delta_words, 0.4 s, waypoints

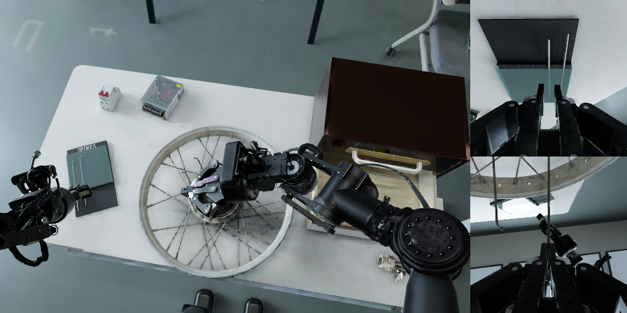R -106 717 199, -83 56 3, -12 -12 -99, 3. L -436 872 248, -14 86 50, -96 1 -28, 16. Camera 950, 0 93 37, 100 0 0

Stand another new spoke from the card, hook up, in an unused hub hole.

R left 2 down 10 away 4 tipaway 0 close 3 L tipaway 0
